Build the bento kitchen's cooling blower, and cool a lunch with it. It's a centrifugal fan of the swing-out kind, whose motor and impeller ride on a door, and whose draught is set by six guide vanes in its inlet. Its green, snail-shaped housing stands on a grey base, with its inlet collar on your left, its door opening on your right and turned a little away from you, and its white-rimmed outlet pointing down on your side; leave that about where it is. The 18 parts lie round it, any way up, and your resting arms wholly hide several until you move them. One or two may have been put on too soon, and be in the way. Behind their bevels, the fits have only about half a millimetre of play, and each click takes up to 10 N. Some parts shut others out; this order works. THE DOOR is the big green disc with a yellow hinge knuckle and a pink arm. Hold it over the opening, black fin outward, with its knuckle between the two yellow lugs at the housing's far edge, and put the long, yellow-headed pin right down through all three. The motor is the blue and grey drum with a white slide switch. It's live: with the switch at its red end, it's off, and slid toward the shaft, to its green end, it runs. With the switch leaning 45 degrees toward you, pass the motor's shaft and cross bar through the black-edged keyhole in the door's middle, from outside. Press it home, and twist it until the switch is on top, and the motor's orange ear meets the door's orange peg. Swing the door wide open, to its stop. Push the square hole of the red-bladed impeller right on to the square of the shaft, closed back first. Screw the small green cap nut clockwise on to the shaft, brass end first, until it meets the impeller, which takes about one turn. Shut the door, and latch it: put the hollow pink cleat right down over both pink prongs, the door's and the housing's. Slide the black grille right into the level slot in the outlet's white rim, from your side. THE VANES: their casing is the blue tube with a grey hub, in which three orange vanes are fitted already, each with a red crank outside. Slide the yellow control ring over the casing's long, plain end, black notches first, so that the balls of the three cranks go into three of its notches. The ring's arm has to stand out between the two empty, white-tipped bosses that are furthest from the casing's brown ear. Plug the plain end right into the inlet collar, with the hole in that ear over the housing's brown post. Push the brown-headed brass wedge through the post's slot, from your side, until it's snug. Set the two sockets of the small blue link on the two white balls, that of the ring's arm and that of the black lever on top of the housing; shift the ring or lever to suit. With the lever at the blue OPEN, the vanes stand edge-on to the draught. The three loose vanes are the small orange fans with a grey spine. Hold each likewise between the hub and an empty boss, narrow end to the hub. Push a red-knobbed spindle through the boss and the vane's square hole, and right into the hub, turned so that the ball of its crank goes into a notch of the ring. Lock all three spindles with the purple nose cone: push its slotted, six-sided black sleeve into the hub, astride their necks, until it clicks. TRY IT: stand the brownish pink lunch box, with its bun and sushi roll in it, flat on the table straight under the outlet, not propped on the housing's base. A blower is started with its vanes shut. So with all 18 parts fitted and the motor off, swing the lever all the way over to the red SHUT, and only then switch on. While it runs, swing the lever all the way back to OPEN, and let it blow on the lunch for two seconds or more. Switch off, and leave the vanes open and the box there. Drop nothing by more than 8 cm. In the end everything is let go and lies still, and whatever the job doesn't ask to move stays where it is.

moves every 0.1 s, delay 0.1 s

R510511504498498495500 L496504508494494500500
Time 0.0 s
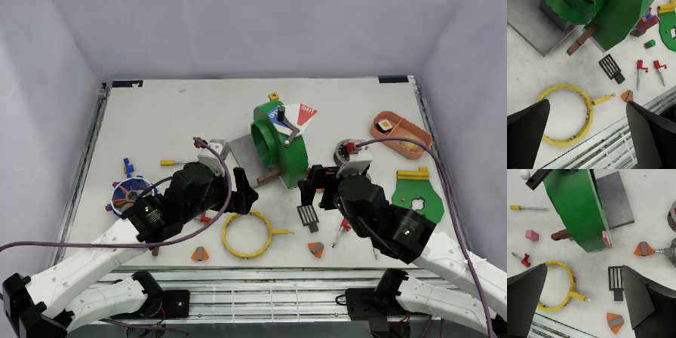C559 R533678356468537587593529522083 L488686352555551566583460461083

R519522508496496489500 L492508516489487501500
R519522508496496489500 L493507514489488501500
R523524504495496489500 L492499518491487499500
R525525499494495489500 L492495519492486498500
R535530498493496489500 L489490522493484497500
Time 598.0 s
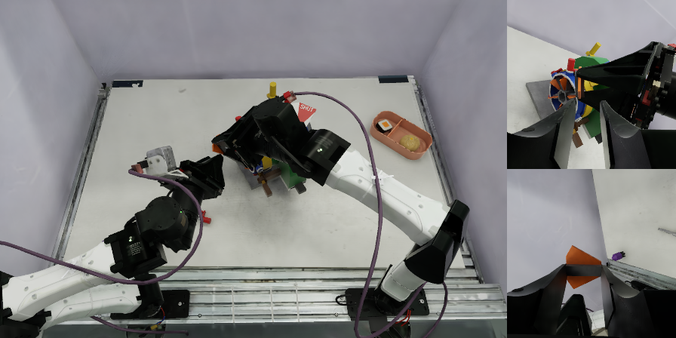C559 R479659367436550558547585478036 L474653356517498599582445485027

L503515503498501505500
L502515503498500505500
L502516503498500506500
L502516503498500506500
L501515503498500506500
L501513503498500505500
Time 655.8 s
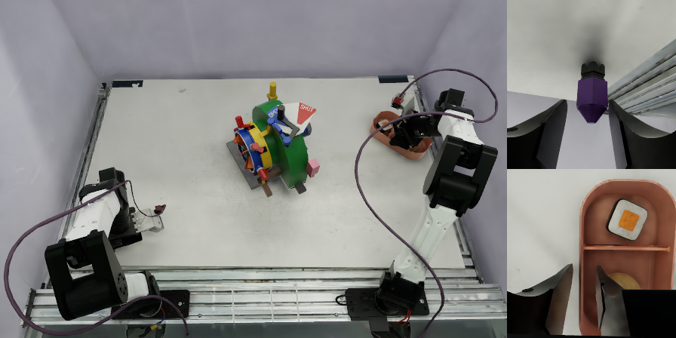C559 R604729418449571549568498574025 L394731335473596491538502408045

R500515500 L504512493
R500514500 L503510494
R500514500 L504510493
R500515500 L504510493498500498500
R501515500 L504510492498500498500
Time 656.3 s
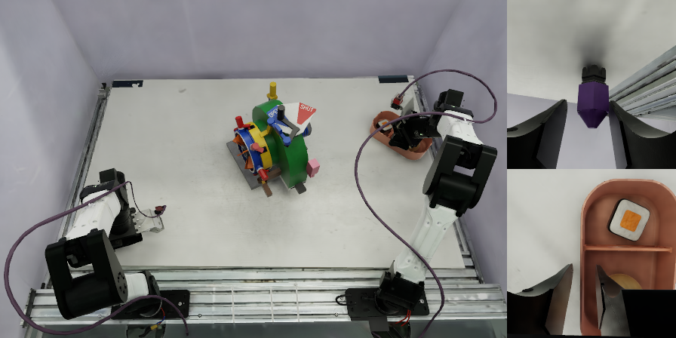C559 R604729418449571549568498574025 L394732335473596492538503407045

R501514499 L503508493
R501512499 L502504497
R500506499
hold
hold
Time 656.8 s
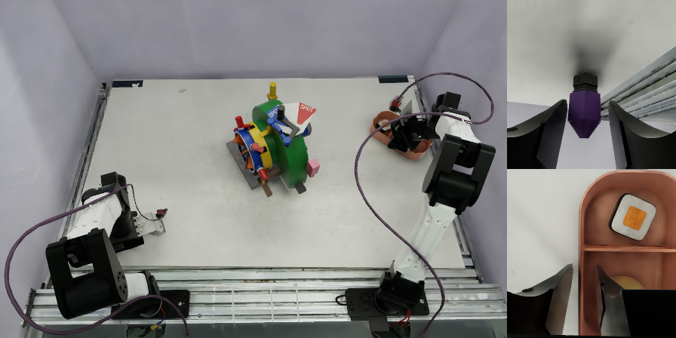C559 R604733418449572547568499574025 L395734333474596490538500407045

hold
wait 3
R499500500501500499500 L499500500499501500500
R499501501502500497500 L498500501499502500500
R499501501502500498475 L499500501499502500460
R500496502502500498475 L499500501500501500460
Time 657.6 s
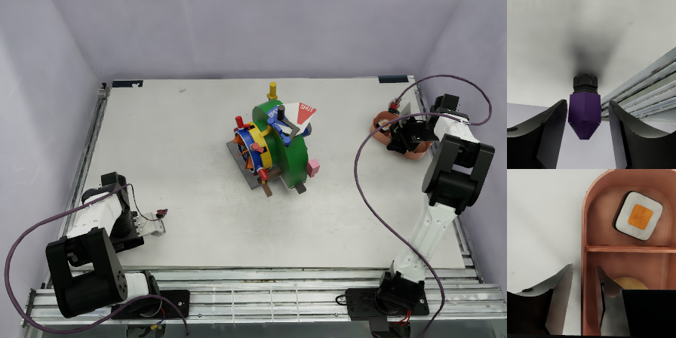C559 R603735417449572547568500574020 L395734333475596490537500407039

R502492504503500498485 L499499501501501500467
R501491503 L499499501501500501471
R501492501 L499499500500500501471
R501492500501500499500 L500499499500500500471
R501485500 L500496498
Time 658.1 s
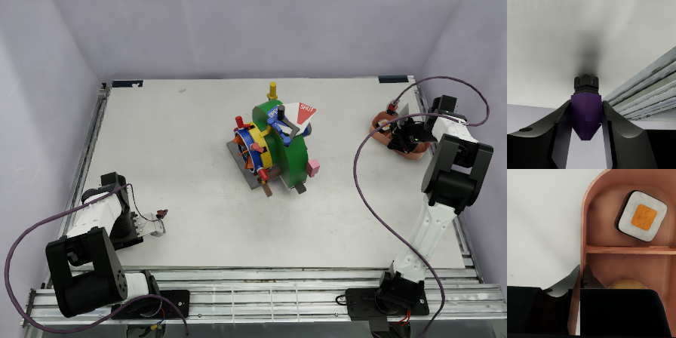C559 R603736417450573547567499574003 L395734333475596489536499407030

R501480501 L500493498
R501475502502500499498 L500491497
R502472503 L501490497499500500490
R502470504503500499498 L501490498
R502471506504500499498 L500488500
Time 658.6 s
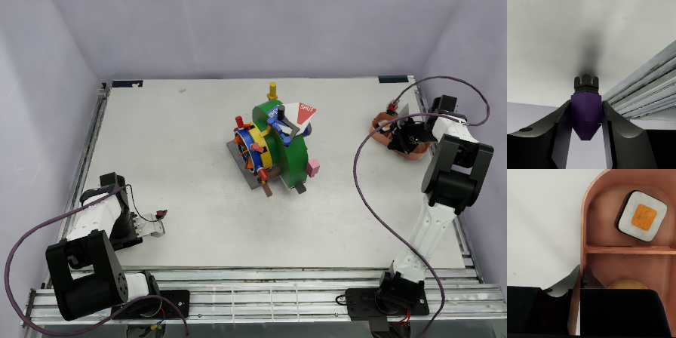C559 R603736417450573546568500574003 L395734332475596489536499407030

R502472507505500499498 L499486503
R502474508505500499498 L498483506502500501490
R502474508506499499498 L498482508503500501490
R502474508506499499498 L498485506
R502474509506499498498 L499487505
